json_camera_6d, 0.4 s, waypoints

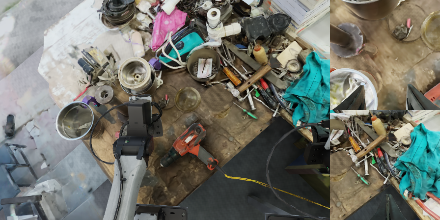R 385 48 593, 6 -59 81, 98 -10 -14, 0. L -59 36 780, 1 -22 98, 99 -14 -4, 42. Camera 937, -17 -25 -95
{"right": {"position": [0.385, 0.048, 0.593], "rotation": [-0.164, -0.801, -0.575, 0.985, -0.100, -0.141], "gripper": 0.000}, "left": {"position": [-0.059, 0.036, 0.780], "rotation": [-0.148, -0.965, -0.217, 0.989, -0.142, -0.044], "gripper": 0.042}}

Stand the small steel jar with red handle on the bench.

{"right": {"position": [0.385, 0.048, 0.593], "rotation": [-0.164, -0.802, -0.575, 0.985, -0.100, -0.141], "gripper": 0.000}, "left": {"position": [-0.060, 0.104, 0.803], "rotation": [-0.161, -0.962, -0.219, 0.987, -0.158, -0.028], "gripper": 0.042}}
